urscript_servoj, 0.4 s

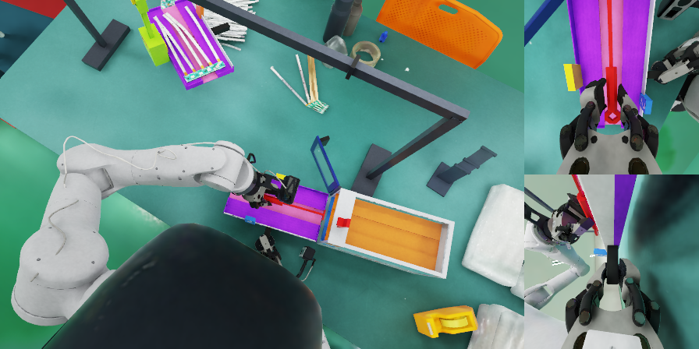R joints 76 54 -133 -100 8 -30 6, 226 6 57, 58 82 0, 0 0 -100, 19. L joints 46 -50 -34 -115 36 -17 -69, 330 48 110, 11 -46 -88, -97 -24 1, 18. Camera 198 -7 982, 20 12 -97, 52 -85 0
servoj([1.3321, 0.9454, -2.3277, -1.7383, 0.1377, -0.5272, 0.0965]) # right
rq_move(214) # right
servoj([0.8103, -0.8667, -0.5857, -2.0143, 0.6336, -0.3016, -1.2074]) # left
rq_move(217) # left

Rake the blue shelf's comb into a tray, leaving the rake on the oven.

servoj([1.3341, 0.9306, -2.3208, -1.7429, 0.1556, -0.5303, 0.1049]) # right
rq_move(255) # right
servoj([0.7617, -0.9543, -0.5628, -1.9514, 0.6213, -0.2914, -1.2631]) # left
rq_move(255) # left
